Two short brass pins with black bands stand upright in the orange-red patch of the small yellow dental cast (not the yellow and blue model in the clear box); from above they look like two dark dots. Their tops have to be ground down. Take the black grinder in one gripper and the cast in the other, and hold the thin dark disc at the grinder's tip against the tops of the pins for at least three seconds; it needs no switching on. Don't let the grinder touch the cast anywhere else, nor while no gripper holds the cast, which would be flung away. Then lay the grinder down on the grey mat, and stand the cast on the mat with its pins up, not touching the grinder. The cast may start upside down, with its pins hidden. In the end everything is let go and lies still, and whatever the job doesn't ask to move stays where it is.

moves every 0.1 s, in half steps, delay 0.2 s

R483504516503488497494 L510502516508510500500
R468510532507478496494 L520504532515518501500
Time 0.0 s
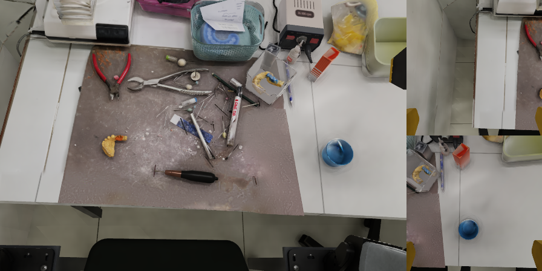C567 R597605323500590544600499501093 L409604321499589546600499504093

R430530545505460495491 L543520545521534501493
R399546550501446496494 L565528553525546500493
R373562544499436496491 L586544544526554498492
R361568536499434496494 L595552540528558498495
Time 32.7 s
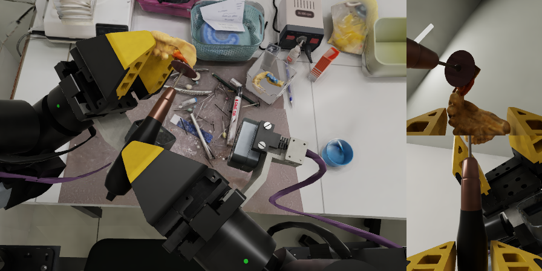C567 R493574277426495567506599514024 L499571305576442530539577550046

hold
hold
hold
R499504494 L502502500
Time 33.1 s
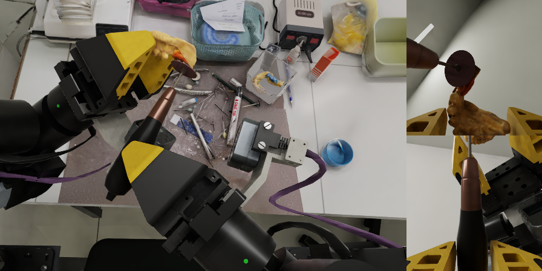C567 R493574277426495567506599514024 L499571305576442530539577550046

R499504488 L502502502498502500490
R497506478 L505504503
R496508472 L506508507495502503490
R492512455 L509512512491502504490
R486514440 L512518518485502506490
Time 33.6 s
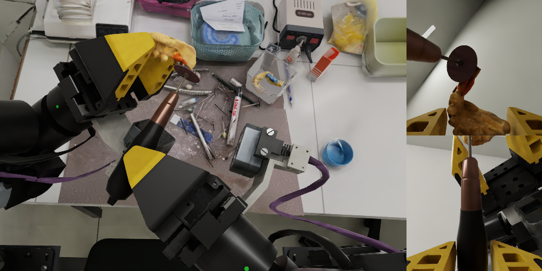C567 R494574276428495569507599514024 L499570304576441528540576551046

R488546402506488480490 L520528526478500509490
R492576375509484461490 L525536535472500513490
R510618393516474429490 L540568558451502526490
R527650432523470402490 L557598571432506536490
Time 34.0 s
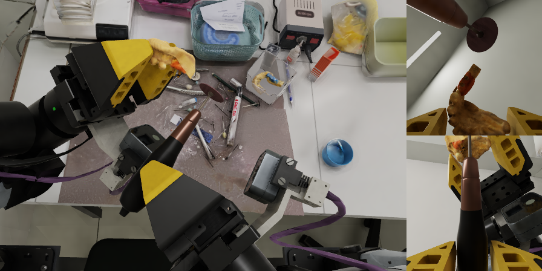C567 R498576270435497576510599512024 L499570301577440522543575550045

R554666485523472386490 L574646588405508551490
R581668512519472379490 L584686596385510563490
R591660528508474381490 L579706593376508568490
R592658532498474384490 L570718582372506568490
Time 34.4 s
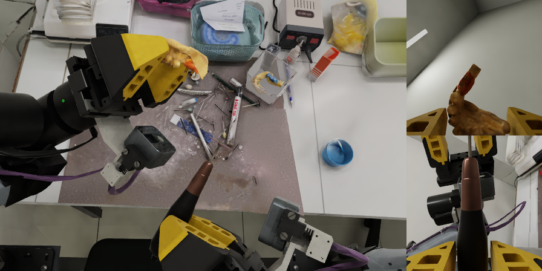C567 R506592267438515577550583524024 L505576305585454526539588528045

R588658533484476385490 L552724564372502568490
R587656529474478387490 L536724549374498568490
R583654524462478390490 L517722531376494566490
R582648518453476396490 L502718516377490565490
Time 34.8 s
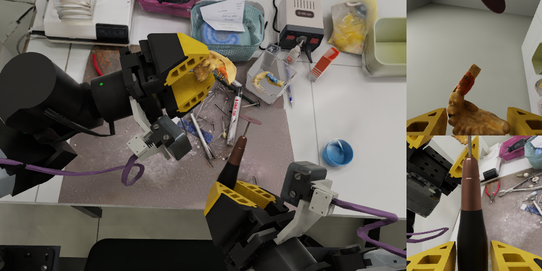C567 R521606280455539580583551522024 L513594312594489531517597481045

R570646517439474405490 L487714499380486567490
R557648516429474414490 L475708487382484566490
R539648520421470432490 L461700474384482566490
R524644523417468451490 L452696462384480568490
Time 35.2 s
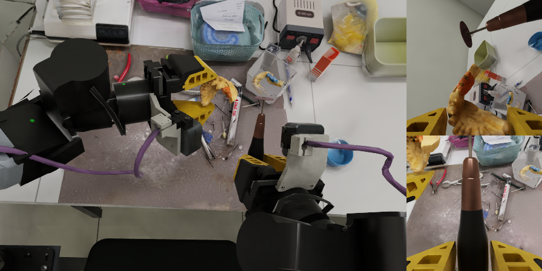C567 R534621294482564575598516510024 L515614313593523527499579439045

R515638538423468477490 L442688452386476567490
R500636553430472498490 L432678446391474568490
R501642541440480508490 L435668449405474561490
R502644526450488514490 L443658458418476554490
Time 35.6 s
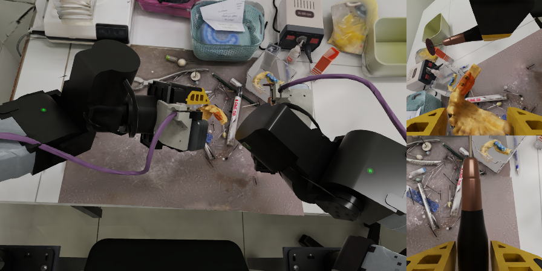C567 R546638310503584554600495503024 L513631308585550515490544411045

R489630488458486516490 L444658464437480547490
R475614463463484519490 L445662465448484543490
R463586453470482519490 L440656462458488540490
R458570452472482521490 L441644464465492537490
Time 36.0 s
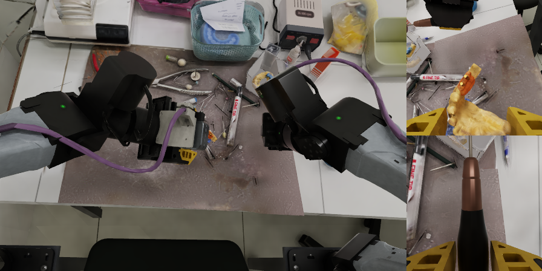C567 R555657317509590542600491499024 L511646305578563506493519402045

R455556455474484520490 L449614473475492533490
R457550455473486518490 L454594478480494527490
R457548455472486519490 L458584479482494527490
R458548452471486517490 L456584479482494527490
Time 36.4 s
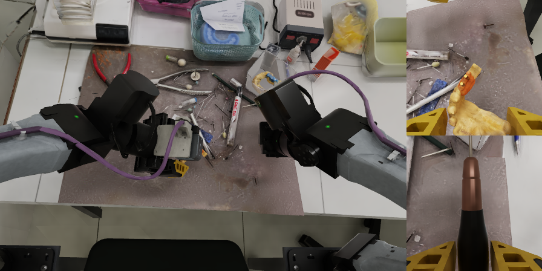C567 R555662317507591542600491501024 L508657303574567502493511401045

R460548450471486517490 L456584477480494527490
R462548449471488517490 L453584476480494527490
R464546449471488517490 L453584476480494527490
R462546449471488517490 L453584476480494527490
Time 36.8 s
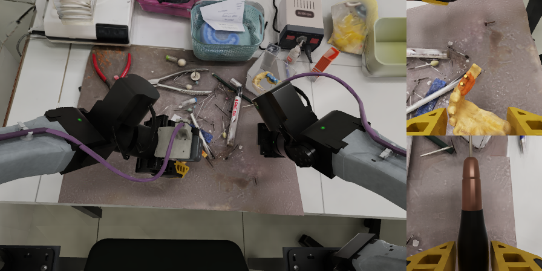C567 R554664317507591542600492501024 L509659303575567503493511401045

R464546449471486517490 L453582476480494529490
R463546447471488517490 L453582476480494529490
R463544447471488517490 L453580476480494529490
R464544449471488517490 L453582476480494529490
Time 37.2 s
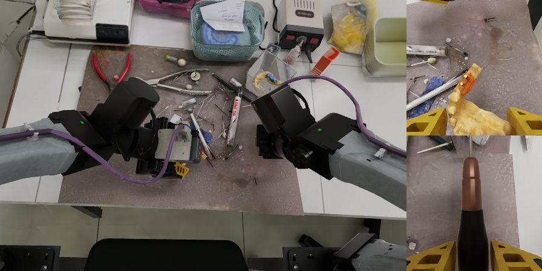C567 R554666317507591542600492501024 L509661303575567503493511401045

R463544447471488515490 L451584474478494530490
R465544445469488515490 L451584472478494530490
R465542445469488515490 L448580471478494530490
R467538446471488515490 L451574472478494530490
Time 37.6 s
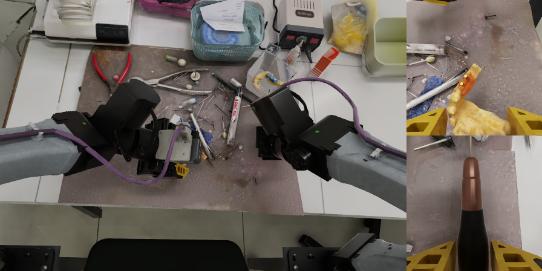C567 R554668317507591541600491501024 L509663303574567502493511401045

R465536446471488517490 L451572472480496529490
R465534446471488517490 L451570474480496529490
R465534446471488517490 L451570474480496529490
R463532447471488517490 L453564474482496527490
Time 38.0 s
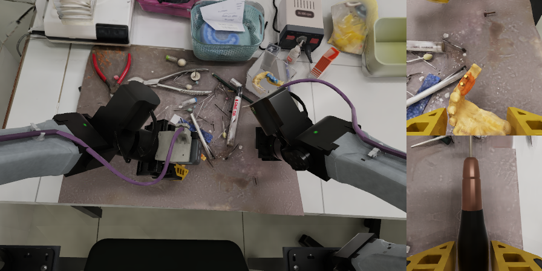C567 R555669317508591541600491501024 L508664303574567502493510401045

R468530450473490515490 L460550476483496524490
R470524458475490514490 L467536481488498521490
R475516465478492513490 L474524485491498516490
R481510472482496512490 L481518488492498512490
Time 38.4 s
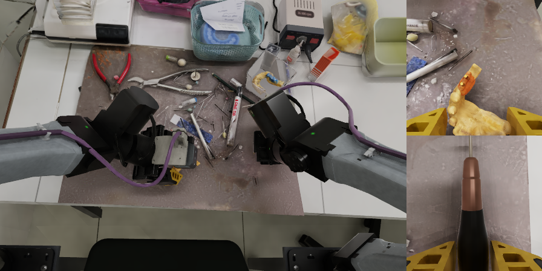C567 R553671314505593536600493505024 L505670301569572499494505400045

R485506479488498509490 L485512489494500510490
R489504486492498508490 L490508492495500505490
R492502494497498505490 L495504495
R496500499
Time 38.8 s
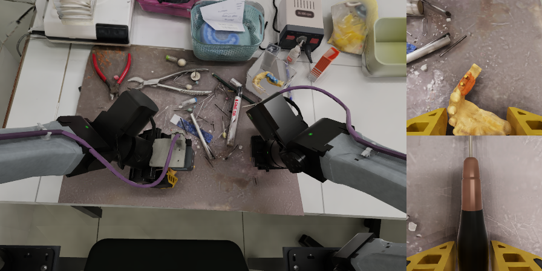C567 R551673311500595530600498506024 L502672300565576498495501400045

hold
hold
hold
hold
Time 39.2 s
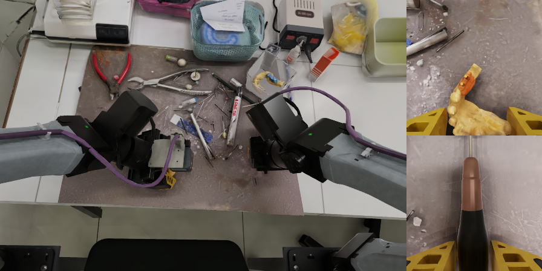C567 R551673310499596529600499507024 L502672300565576497495501400045

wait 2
R499498504
R501498504
R500498502
R498498502502500500530 L502498500500500500530
R499496504502500502530 L502498500502500500530
R499496504502500502526 L502498500502500500527
R499496504
R500496502
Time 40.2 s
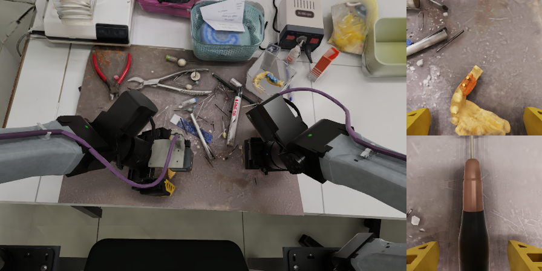C567 R550673310499596529600499507053 L502672300565576497495501400074

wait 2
R502492500 L498494502
R502486498 L495488503
R501478496 L490482502
R502474491 L486474501
R504462489 L478462501
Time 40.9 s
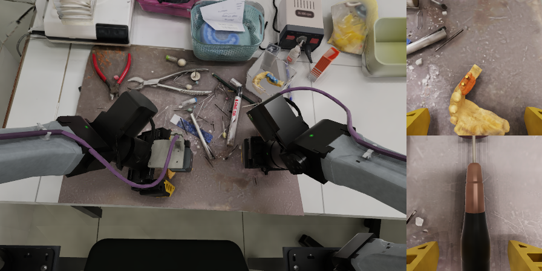C567 R550672311498595531600500507053 L502672300565576497495501400075

R501452487 L471452500
R504428481495502495500 L460436495496502501500
R510412471492502494500 L452422488493502504500
R509420475495502495500 L465420492494504501500
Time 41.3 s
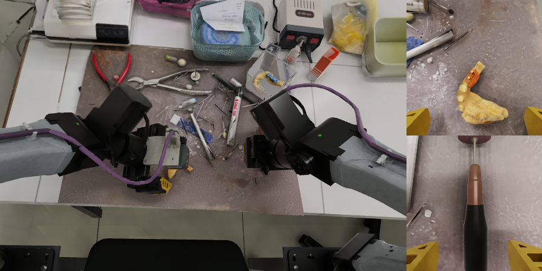C567 R550665310497595531600500508053 L499667301565576500496503400075

R511436477495504495500 L483420498497504497500
R514470480492504494500 L497442497497504497500
R512488483492504494500 L496464493495504497500
R509496488493502495500 L499472494495502497500
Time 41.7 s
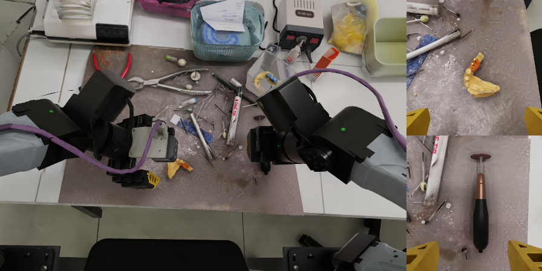C567 R549654309496595532600501508053 L494659301564577500496503400075

R506494490495502497500 L503472497497502495500
R503494493 L504470499499502494500
R503492495 L504468501499502494500
R502492498 L504472501501502494500
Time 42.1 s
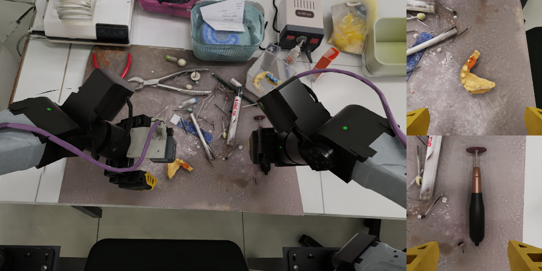C567 R550654307498595530600500508053 L494659300563577498496501400075

R500494498 L504478501
L502492500
hold
hold
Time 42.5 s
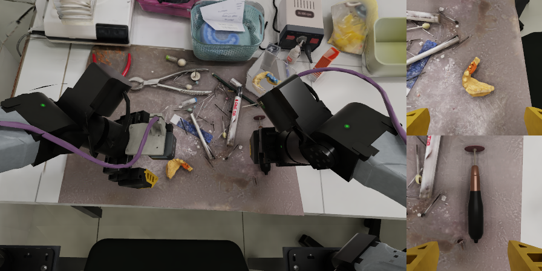C567 R550653307499595530600499507053 L494655300565576498495501400075

hold
hold
hold
hold
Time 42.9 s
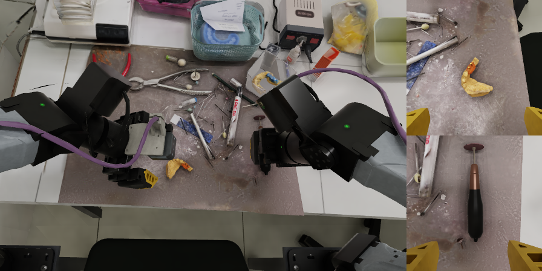C567 R550653307499596529600499507053 L494655300566576497495501400075

hold
hold
hold
hold
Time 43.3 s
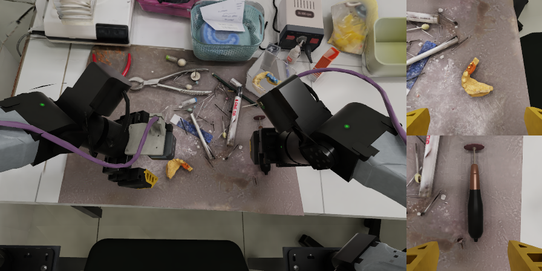C567 R550653307499596530600499507053 L494655300566576497495501400075

hold
hold
hold
hold
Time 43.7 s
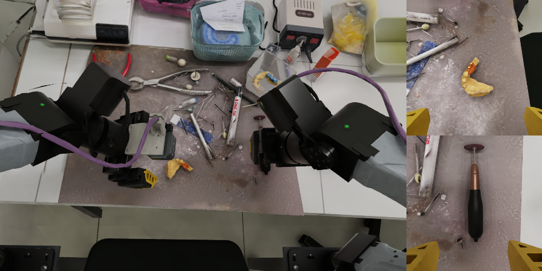C567 R550653307499596530600499507053 L494655300566575497495501400075

done
